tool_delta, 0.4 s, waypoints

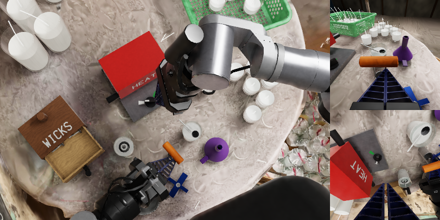R -16 899 207, -30 95 -7, 26 1 -97, 7. L 26 985 76, 72 25 64, 66 0 -75, 2. Camera 1044, 0 98 20, 100 0 0

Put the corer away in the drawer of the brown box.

R500500500500500500499 L539498461490489499498
